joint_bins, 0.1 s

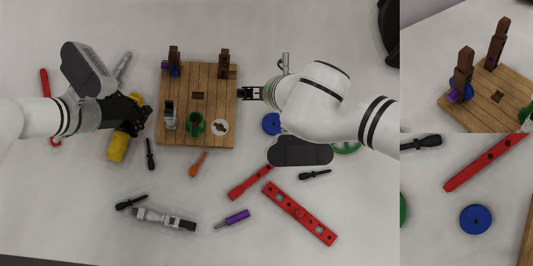R joints 75 94 -157 -64 -110 -48 61, 456 -65 87, 35 13 -93, -15 99 8, 57. L joints -19 -112 83 77 125 71 -132, 403 137 76, 35 -53 -77, -76 -65 10, 0. Camera 105 10 1018, 27 3 -96, 10 -99 0

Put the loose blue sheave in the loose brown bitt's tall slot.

131 132 139 143 135 111 110 237 137 127 131 139 125 128 111 0
